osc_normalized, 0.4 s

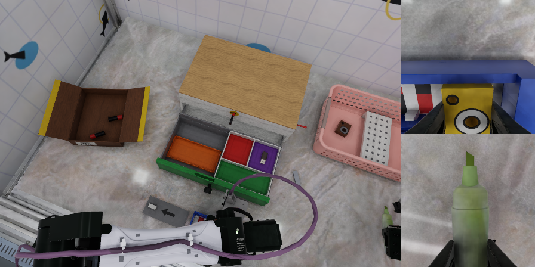R 322 -432 71, 31 -2 -95, 26 -96 11, 24. L 176 -46 40, 7 -1 -100, 0 -100 1, 33. Camera 144 0 753, 36 14 -92, 35 -94 0

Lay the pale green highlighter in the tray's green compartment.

[0.002, 0.001, 0.000, -0.010, 0.001, -0.001, 0.72, -0.010, 0.020, -0.070, 0.048, 0.022, 0.000, 0.53]
